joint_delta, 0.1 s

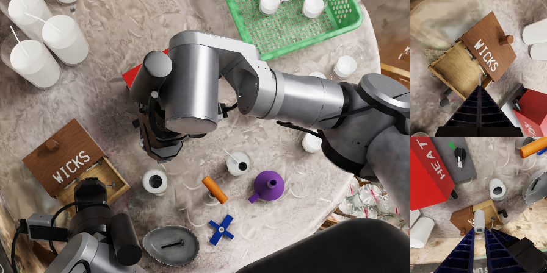R joints -62 -19 39 -91 -56 94 73, 376 61 197, 5 27 -96, -99 16 -1, 18. L joints -17 49 -44 -130 5 83 -44, 352 203 104, 57 10 -81, 79 -35 51, 2. Camera 184 30 1044, 18 -8 -98, -41 -91 0

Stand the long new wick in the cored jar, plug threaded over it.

R500500500500500500500482 L528535433472381441536498
